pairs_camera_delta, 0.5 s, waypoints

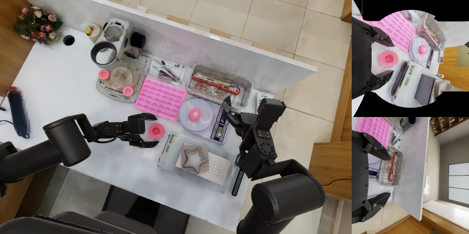R 236 -64 615, 13 -68 72, 99 16 -2, 108. L -77 56 752, 67 6 74, 9 98 -16, 87. Camera 780, 0 -17 -99

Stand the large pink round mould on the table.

L: position x=+3 y=+3 z=+10 rotation rx=-0.1 ry=-0.1 rz=+0.0 grip=-30
